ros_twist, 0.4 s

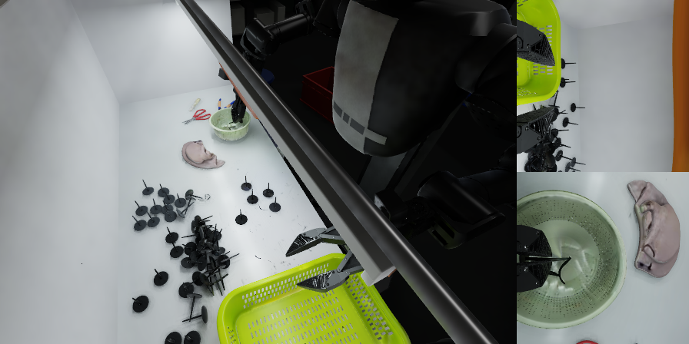R 230 -485 55, 38 5 -93, 18 -98 2, 4. L 382 228 207, 95 -16 -27, -17 -99 -1, 56. Camera 531 371 700, -29 -61 -74, -90 43 0

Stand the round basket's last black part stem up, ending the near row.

right_twist: {linear: {x: -0.006, y: -0.017, z: 0.042}, angular: {x: 0.05, y: -0.17, z: -0.16}}
right_gripper: {position: 0.000}
left_twist: {linear: {x: 0.000, y: 0.000, z: 0.000}, angular: {x: 0.00, y: 0.00, z: 0.00}}
left_gripper: {position: 0.056}
